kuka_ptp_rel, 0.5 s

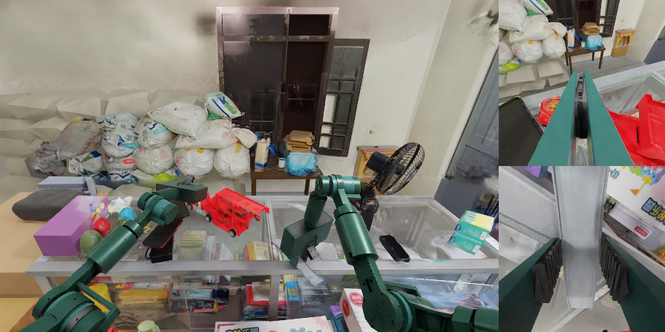R joints -40 105 112 -66 -22 103 151, 591 -161 19, 12 8 -99, -53 85 0, 35. L joints 23 94 -78 -35 3 34 -15, 854 193 130, 88 -29 -37, -31 -95 0, 0. Torso joints 152. Base. Camera 46 -1 614, 90 0 -44, 0 -100 0

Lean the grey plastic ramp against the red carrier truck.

R: PTP_REL {A1 -1.25, A2 0.19, A3 -0.18, A4 -4.46, A5 5.74, A6 -1.19, A7 -8.89}
R: GRIP(30.6)
L: PTP_REL {A1 0.66, A2 0.14, A3 -0.17, A4 1.34, A5 0.77, A6 -2.06, A7 -0.48}
